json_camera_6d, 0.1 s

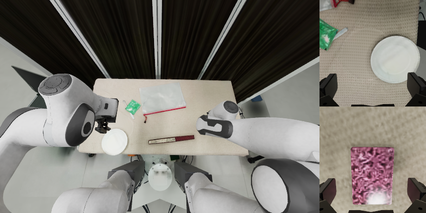R 331 117 844, 0 35 94, -41 85 -32, 85. L -245 64 573, -2 36 93, -2 93 -36, 85. Camera 866, 0 -36 -93
{"right": {"position": [0.331, 0.117, 0.844], "rotation": [0.912, 0.382, -0.146, -0.409, 0.854, -0.322], "gripper": 0.085}, "left": {"position": [-0.245, 0.064, 0.573], "rotation": [1.000, 0.025, 0.008, -0.020, 0.933, -0.360], "gripper": 0.085}}

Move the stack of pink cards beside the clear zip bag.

{"right": {"position": [0.330, 0.122, 0.858], "rotation": [0.911, 0.385, -0.145, -0.411, 0.852, -0.323], "gripper": 0.085}, "left": {"position": [-0.245, 0.065, 0.573], "rotation": [1.000, 0.025, 0.008, -0.020, 0.933, -0.360], "gripper": 0.085}}
